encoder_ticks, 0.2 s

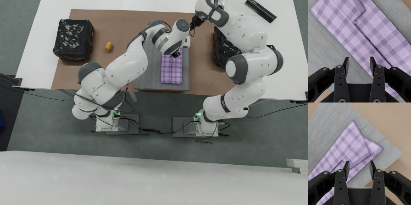R joints -7 5 19 -112 28 117 -42, 550 -176 196, -5 45 -89, 67 -64 -36, 45. L joints 52 -24 -103 -106 -11 116 -1, 383 -67 193, 20 9 -97, -68 -70 -21, 46. Camera -221 8 1101, 25 1 -97, 5 -100 0
1968,2099,2266,773,2371,3378,1568,45,2635,1780,875,847,1926,3363,2038,46

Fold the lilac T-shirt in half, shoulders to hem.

1991,2151,2280,838,2250,3381,1445,45,2805,1836,768,852,1850,3419,2358,46
